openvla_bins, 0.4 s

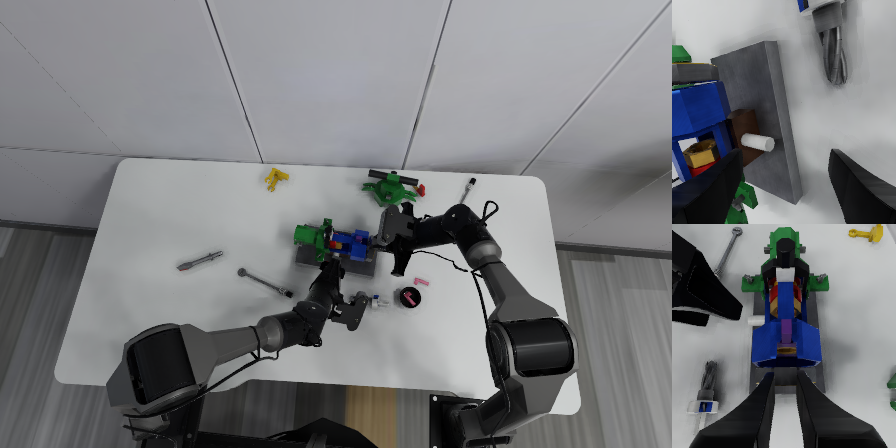R 97 43 878, -61 19 77, 20 -91 37, 16. L -11 132 907, 17 -21 96, -32 91 25, 70. Camera 958, -1 -38 -92

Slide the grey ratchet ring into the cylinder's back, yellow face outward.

128 128 128 128 128 128 0 128 128 128 128 128 128 180
